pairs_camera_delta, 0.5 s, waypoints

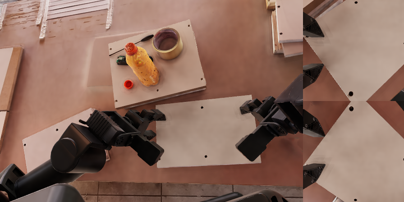R 294 50 812, 1 10 100, -70 -71 8, 55. L 18 77 885, 50 4 86, -49 84 24, 53. Camera 902, -28 -33 -90

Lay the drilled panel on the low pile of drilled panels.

R: position x=-48 y=+8 z=+6 rotation rx=-0.5 ry=-2.9 rz=-1.4 grip=-3 | L: position x=-20 y=+11 z=-4 rotation rx=+0.1 ry=+1.2 rz=-0.8 grip=-2
